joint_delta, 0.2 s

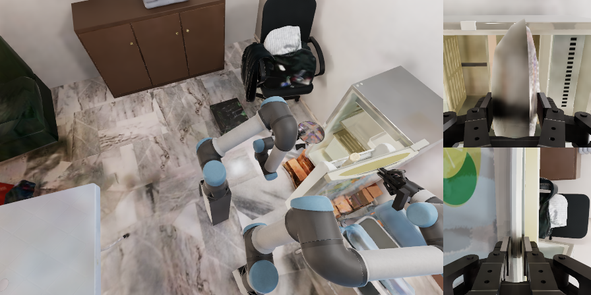R joints -200 -74 82 -74 -31 -205, 632 -110 267, 10 88 -47, 9 47 88, 11. L joints -187 -33 126 -273 -90 -90, 595 304 5, 99 -14 -1, 1 0 100, 40. Camera -158 -186 1177, 20 45 -87, 91 -41 0

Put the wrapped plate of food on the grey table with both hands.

R509482538426512563489 L577464536493414500460
